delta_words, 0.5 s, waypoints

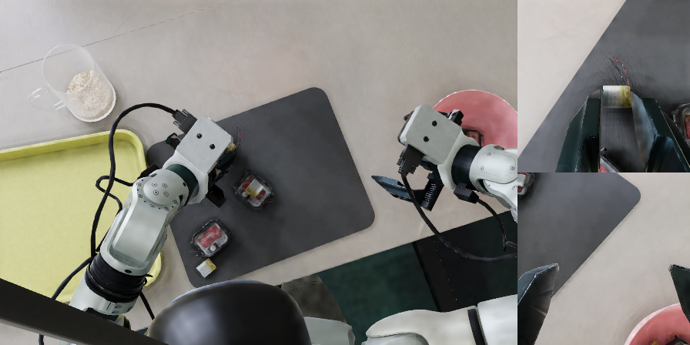R 170 867 195, -61 71 34, 50 1 87, 81. L -45 929 210, 46 68 56, 78 0 -63, 20. Camera 946, 0 98 19, 100 0 0

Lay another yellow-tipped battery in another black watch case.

R right 0 tipaway 0 open 1 L left 55 up 27 near 28 cw 26 tipright 1 close 13
